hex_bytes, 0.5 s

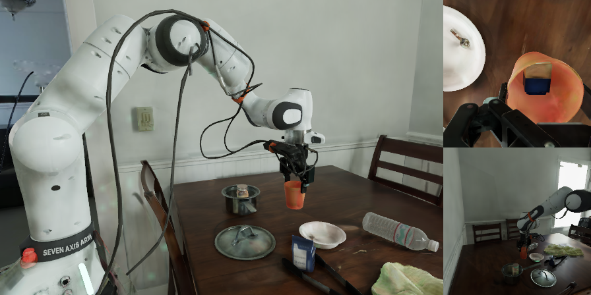R 249 353 884, -2 100 2, -48 -2 87, 76. Camera 482, -1 21 98, 100 4 0

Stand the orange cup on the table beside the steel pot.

7FB8489877F580379A96B
